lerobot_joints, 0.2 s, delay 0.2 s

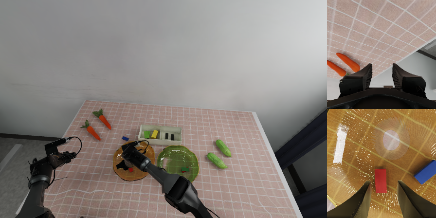R joints 57 138 -124 -6 68 29, 313 142 49, 18 15 -97, 49 -87 -4, 35. L joints 35 75 -45 -7 30 8, 281 468 142, 50 28 -82, -50 86 -1, 36. Camera -41 -44 903, 68 3 -73, 7 -100 3
{"right_j1.pos": 57.1, "right_j2.pos": 137.5, "right_j3.pos": -124.5, "right_j4.pos": -5.6, "right_j5.pos": 67.6, "right_j6.pos": 28.9, "right_grip.pos": 35, "left_j1.pos": 34.7, "left_j2.pos": 74.8, "left_j3.pos": -45.3, "left_j4.pos": -7.3, "left_j5.pos": 30.1, "left_j6.pos": 8.0, "left_grip.pos": 36}

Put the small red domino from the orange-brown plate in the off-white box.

{"right_j1.pos": 57.5, "right_j2.pos": 138.6, "right_j3.pos": -126.0, "right_j4.pos": -5.4, "right_j5.pos": 68.4, "right_j6.pos": 28.7, "right_grip.pos": 36, "left_j1.pos": 34.7, "left_j2.pos": 74.8, "left_j3.pos": -45.3, "left_j4.pos": -7.3, "left_j5.pos": 30.1, "left_j6.pos": 8.0, "left_grip.pos": 36}
